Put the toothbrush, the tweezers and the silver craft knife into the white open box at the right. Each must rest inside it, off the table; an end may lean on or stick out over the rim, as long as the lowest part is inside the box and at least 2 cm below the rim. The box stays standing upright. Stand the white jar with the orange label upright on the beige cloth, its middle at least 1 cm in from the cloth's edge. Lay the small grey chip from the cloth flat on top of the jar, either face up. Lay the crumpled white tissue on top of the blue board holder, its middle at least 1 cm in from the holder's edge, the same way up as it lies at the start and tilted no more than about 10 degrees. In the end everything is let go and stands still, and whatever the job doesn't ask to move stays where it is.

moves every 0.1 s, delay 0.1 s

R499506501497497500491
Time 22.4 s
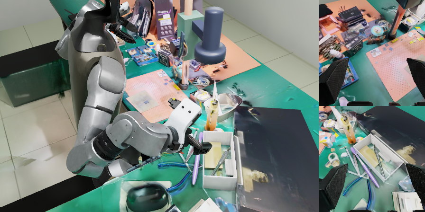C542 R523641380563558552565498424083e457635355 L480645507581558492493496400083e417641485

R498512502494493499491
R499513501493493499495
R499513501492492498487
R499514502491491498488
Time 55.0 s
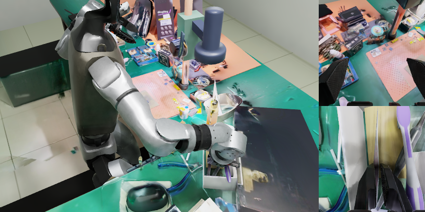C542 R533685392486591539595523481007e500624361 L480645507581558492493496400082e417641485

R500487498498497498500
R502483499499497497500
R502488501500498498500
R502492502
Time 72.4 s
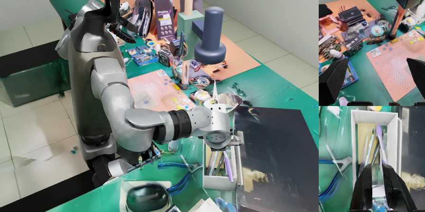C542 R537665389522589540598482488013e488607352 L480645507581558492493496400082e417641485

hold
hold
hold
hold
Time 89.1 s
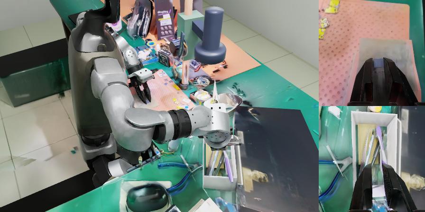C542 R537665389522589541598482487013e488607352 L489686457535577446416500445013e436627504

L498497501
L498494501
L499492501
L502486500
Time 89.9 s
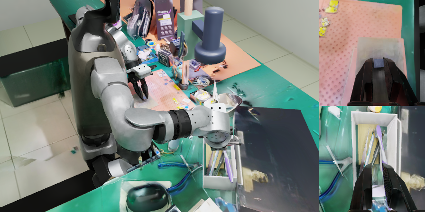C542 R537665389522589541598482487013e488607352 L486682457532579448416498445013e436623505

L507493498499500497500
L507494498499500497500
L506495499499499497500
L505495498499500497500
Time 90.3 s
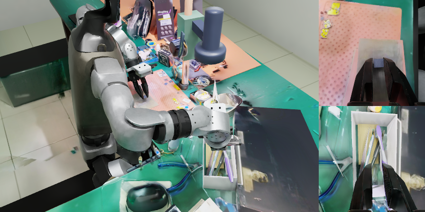C542 R537665389522589541598482487013e488607352 L487681457532579448416497445013e437622505

L505495498499500497500
L504497500
L502498500
hold
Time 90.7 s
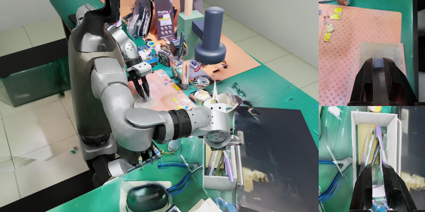C542 R537665389522589541598482487013e488607352 L488680457534578447416499445013e437622505

hold
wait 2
L505499498500498500500
L511498495499496499500
L513499493499495500500
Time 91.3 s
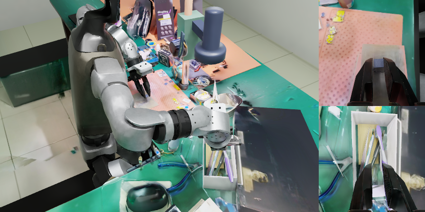C542 R537665389522589541598482487013e488607352 L490679456536577447417500444013e438624505

L512499493499495500500
L512500493500495501500
L506501496500496502500
L506502495500496502500
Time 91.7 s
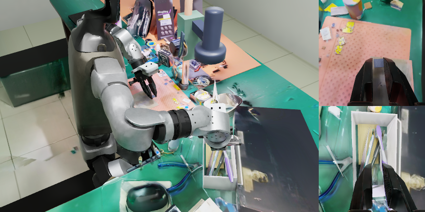C542 R537665389522589541598482487013e488607352 L495677454540576449421501439013e441629504

L508501495500496501500
L512499493499495500500
L511500493499495501500
L512500493499495501500
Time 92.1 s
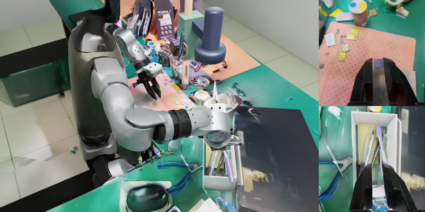C542 R537665389522589541598482487013e488607352 L499677451543575450424500435013e444633503

L513500494500494501500
L513500495500494501500e516508496
L509501498501495501500e512503498
L508502496500496501500
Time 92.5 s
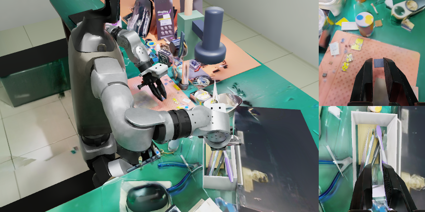C542 R537665389522589541598482487013e488607352 L504675449547574452428501431013e449637501

L508501493499496501500
L512499492499496501500
L512499494500495501500
L512499495500495501500
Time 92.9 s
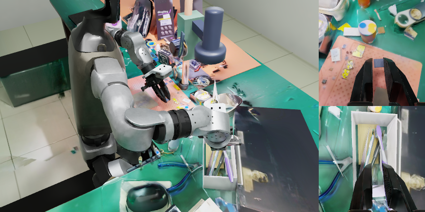C542 R537665389522589541598482487013e488607352 L508675446549573454432500427013e454640499

L510499496500496500500
L510499497500496500500
L510499497500497500500
L509499496500497500500
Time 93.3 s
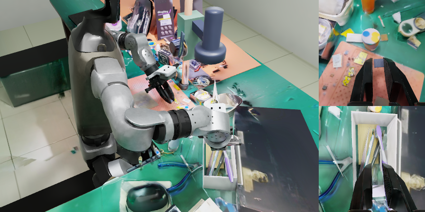C542 R537665389522589541598482487013e488607352 L511674444551573455435500424013e457642497

L507499497
L506499497500498500500
L507499498500498500500
L507498497500498500500
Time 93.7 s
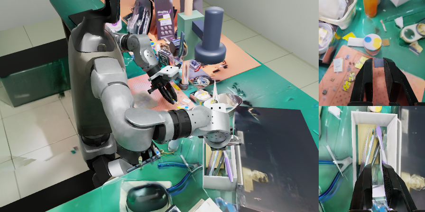C542 R537665389522589541598482487013e488607352 L513674443553573457437500422013e460643494

L506498497
L505499497500498500500
L505499498
L505498497500498499500
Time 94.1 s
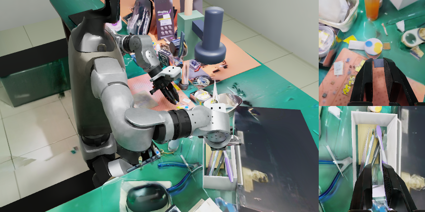C542 R537665389522589541598482487013e488607352 L515674442554573458439500421013e462644493

L505498497
L505498497
L505499498500499500500
L505499497
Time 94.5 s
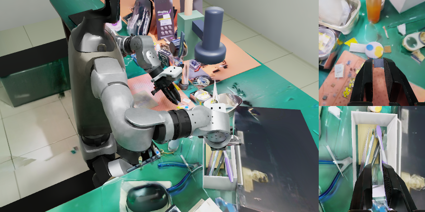C542 R537665389522589541598482487013e488607352 L516673442555573459440500420013e463645492

L505498496499498500500
L505498497
L505498497
L504499498
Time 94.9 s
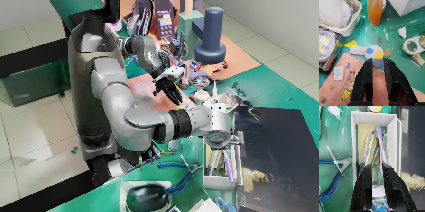C542 R537665389522589541598482487013e488607352 L518673441556572460442500419013e464646491

L503499498
L502499498
L501499498
L501499498
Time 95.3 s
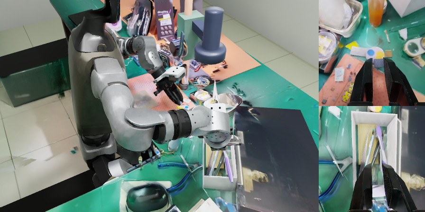C542 R537665389522589541598482487013e488607352 L518673441556572460442500418013e464646490

L501499498
hold
hold
hold
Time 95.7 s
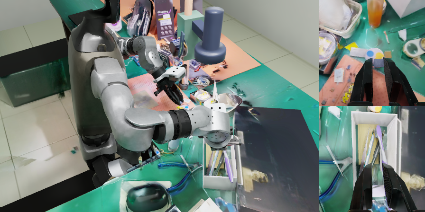C542 R537665389522589541598482487013e488607352 L518673440556572460442500419013e465646490

hold
L502501500
L504501499
L505501499
L504502499
L504502499
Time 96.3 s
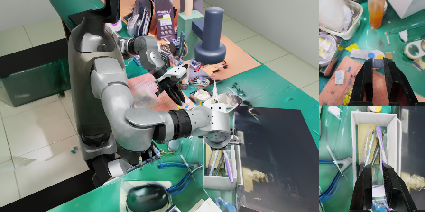C542 R537665389522589541598482487013e488607352 L519673440556573460442500419013e466646490

L505501498
L504501499
L503502499
L503502499
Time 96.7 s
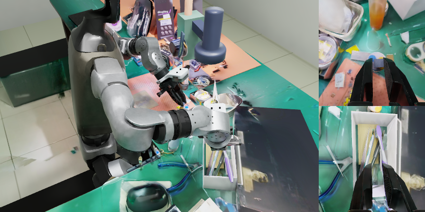C542 R537665389522589541598482487013e488607352 L521673440556573460442499419013e467645489

L504502499
L504502499
L503503499
L501504500
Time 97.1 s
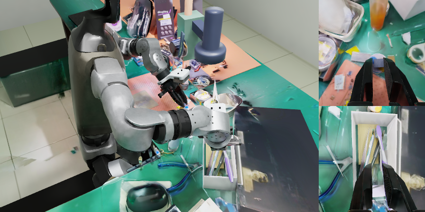C542 R537665389522589541598482487013e488607352 L522674440556573460442499419013e467645489

L501502500
L500501500500499499514
L500501500500499500508
hold
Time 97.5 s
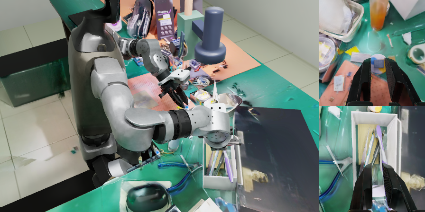C542 R537665389522589541598482487013e488607352 L522675440556573460442499419020e467646489

hold
hold
hold
L500500500500500500521
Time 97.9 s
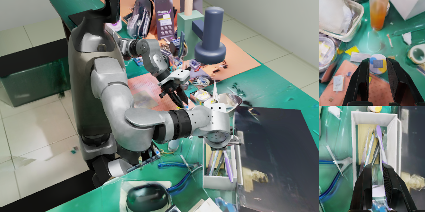C542 R537665389522589541598482487013e488607352 L522675439556572460442499418022e467646489

L500500500500500500521
L500500500500500500511
hold
hold
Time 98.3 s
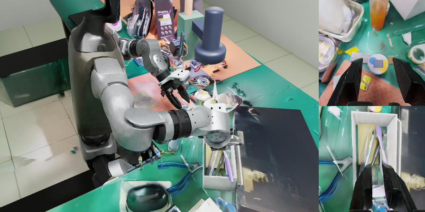C542 R537665389522589541598482487013e488607352 L522675439556572460442499418042e467646489

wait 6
L500505500
L501509500
L501512500
L501513501
L501509501
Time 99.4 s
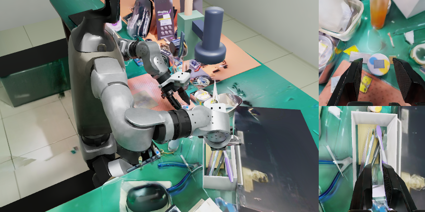C542 R537665389522589541598482487013e488607352 L522678439556572460442499418042e466646489

L501509501
L501509500
L500508500
L500507501
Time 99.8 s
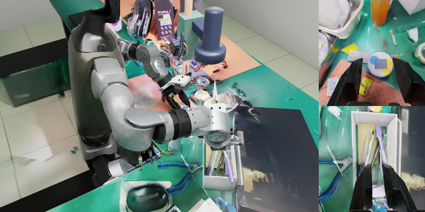C542 R537665389522589541598482487013e488607352 L523680439556572460443500418042e465647489

L499506500
L500504500500500500494
L500502501500500500494
L499501500500500500488
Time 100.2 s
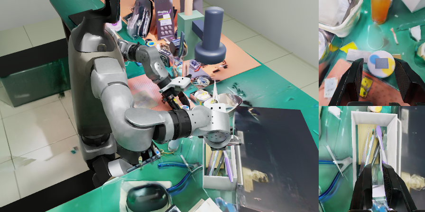C542 R537665389522589541598482487013e488607352 L523682439556572460443500418038e465647489

L499501500500500500488
L499501500500500500488
L499501500500501500494
L499501500501501500494
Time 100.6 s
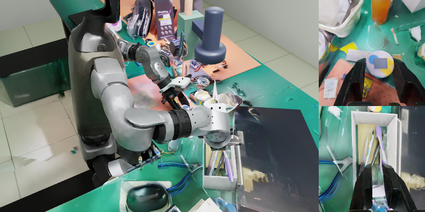C542 R537665389522589541598482487013e488607352 L523682439557572460443499418033e465647489

L497495502501500500494
L495490503501500500504
L496489502
L497486502
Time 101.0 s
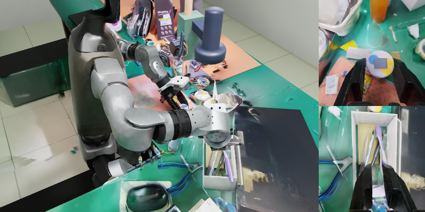C542 R537665389522589541598482487013e488607352 L521681440556573461442501419033e464647489

L497484502
L498486501
L500491500
L502495500
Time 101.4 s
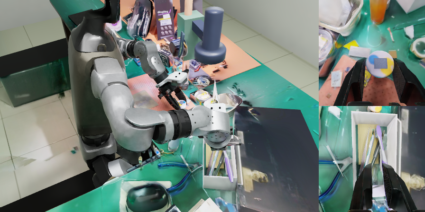C542 R537665389522589541598482487013e488607352 L520677441556573461442500418033e464646490

L502496499
L502496499
L502496499
L501497499
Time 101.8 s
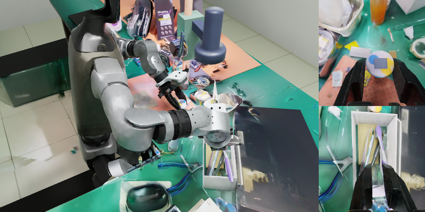C542 R537665389522589541598482487013e488607352 L520677441556573460442500418033e464646490

hold
hold
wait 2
L495500503500502500500
L490500505500504500500
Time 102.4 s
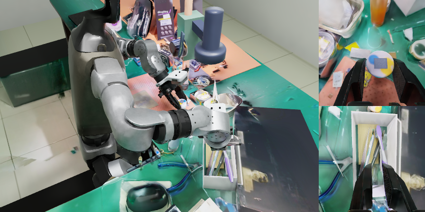C542 R537665389522589541598482487013e488607352 L520676441557572460442500418033e464646490

L486500507499505500500
L485500507499505500500
L485500507500505500500
L486499506500505500500
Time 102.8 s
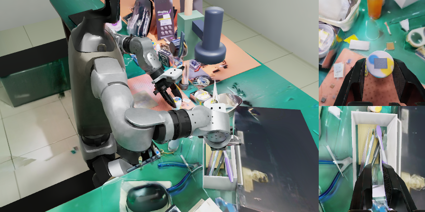C542 R537665389522589541598482487013e488607352 L515676444553572456437500422033e459643495

L486500506500505500500
L485500507500505500500
L485500507500505500500
L485500507500505499500
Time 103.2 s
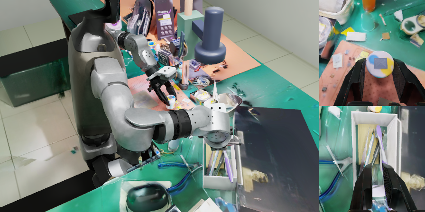C542 R537665389522589541598482487013e488607352 L509676446550573453432499426033e455640499

L486500507500505499500
L486500507500505499500
L485500506499506500500
L485501506500506500500
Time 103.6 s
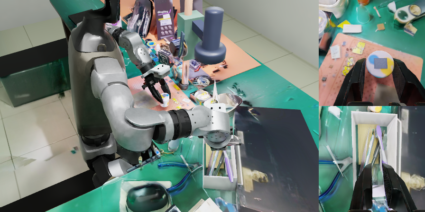C542 R537665389522589541598482487013e488607352 L505676448548572450429499430033e450636502

L485501506500506499500
L485501507500506499500
L484501507500506500500
L485500507500506500500
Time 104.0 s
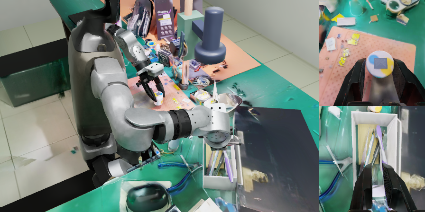C542 R537665389522589541598482487013e488607352 L499676451544572447424499435033e444631504

L486500506500506500500
L486501506500505499500
L486502506500505499500
L486502507500505500500
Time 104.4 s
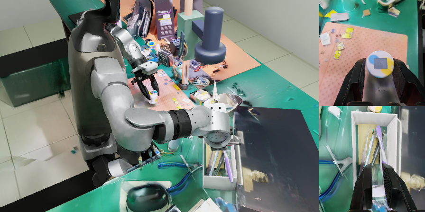C542 R537665389522589541598482487013e488607352 L494676452541572444420499440033e440625505

L489502508501504500500e495483502
L489502508501504500500
L487504506500503501500
L487505505500503502500
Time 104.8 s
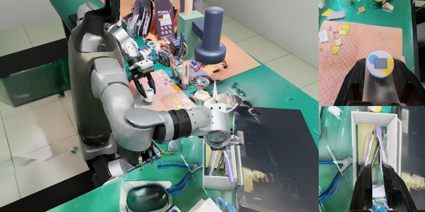C542 R537665389522589541598482487013e488607352 L491676454539571442417500445033e438620506

L489505505501503502500
L490504506501502502500
L490506506501502502500
L490507505
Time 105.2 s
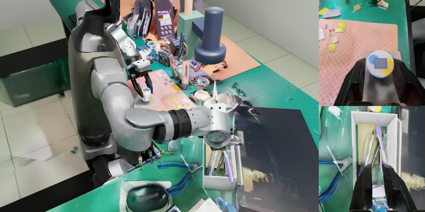C542 R537665389522589541598482487013e488607352 L489676455537571440415500447033e437618506

L491507505
L491507505501501502500
L492507505
L491507504501502502500
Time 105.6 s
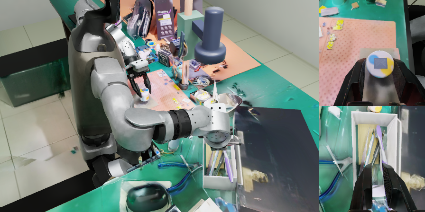C542 R537665389522589541598482487013e488607352 L487676456537570439414501449033e436617506

L492508504501501503500
L493509504501500503500
L494510503501500503500
L494510503
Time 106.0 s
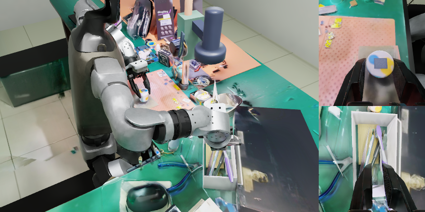C542 R537665389522589541598482487013e488607352 L487678456536570439414501450033e436617506

L494509503
L495508503
L495508502
L495509503
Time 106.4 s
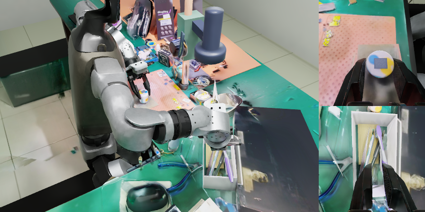C542 R537665389522589541598482487013e488607352 L486679456536571439413500450033e436618506

L494508503
L494507503
L494505502
L495505502
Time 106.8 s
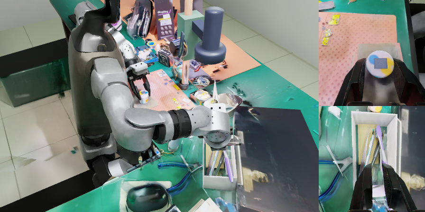C542 R537665389522589541598482487013e488607352 L486680457536571439413501450033e436619505

L494505502
L494505502
L495504502
L497502501
L498502501
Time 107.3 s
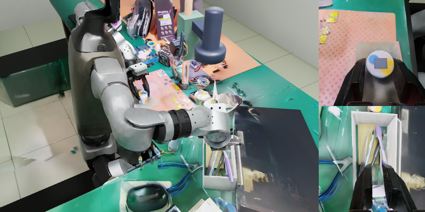C542 R537665389522589541598482487013e488607352 L486681457535571439413500450033e435619505

L498502501
L498502501
L498501501
L499501501
L499501501
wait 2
L499501501501500500521
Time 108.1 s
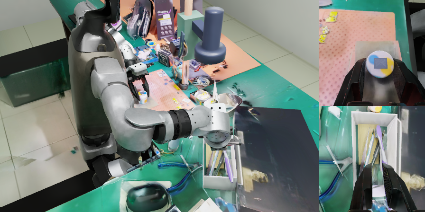C542 R537665389522589541598482487013e488607352 L485681457535571439413500450033e435619505

L499501501500500500521
L502498498499500498513
L504497498
L503497498
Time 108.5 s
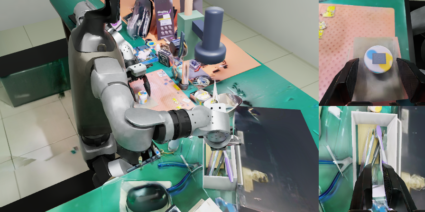C542 R537665389522589541598482487013e488607352 L484682458534573440414498450053e435619505

L502497498
L502498499
L500493501
L499488503
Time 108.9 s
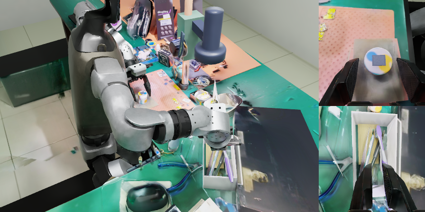C542 R537665389522589541598482487013e488607352 L484681457534572439413499450053e435618505

L498484504
L499483503
L499487502
L499486502
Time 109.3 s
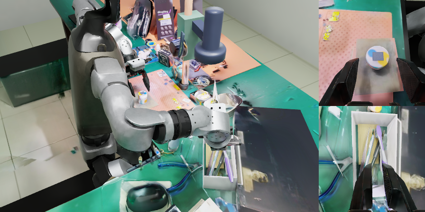C542 R537665389522589541598482487013e488607352 L483677459534572440413500450053e436612506

L499485503
L499483504
L499484503
L500490502
